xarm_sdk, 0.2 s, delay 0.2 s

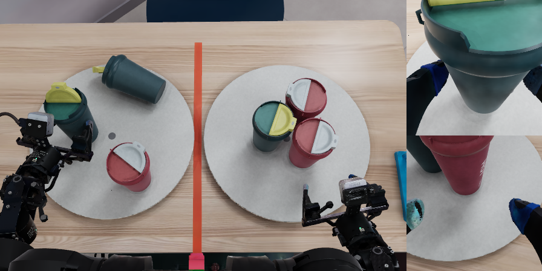R 219 -267 116, 84 19 -50, 21 -98 -1, 90. L 348 273 120, 88 -24 -40, -21 -97 12, 75. Camera 16 -22 964, 34 2 -94, 2 -100 -1
right.set_servo_cartesian([219.4, -266.7, 115.6, -178.9, -59.8, 11.4])
right.set_gripper_position(842)
left.set_servo_cartesian([347.9, 273.0, 120.0, 163.2, -65.1, 3.1])
left.set_gripper_position(705)

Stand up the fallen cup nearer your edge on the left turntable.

right.set_servo_cartesian([219.3, -266.7, 115.4, -179.0, -59.8, 11.5])
right.set_gripper_position(850)
left.set_servo_cartesian([338.4, 264.0, 105.8, 178.1, -73.8, -17.5])
left.set_gripper_position(543)
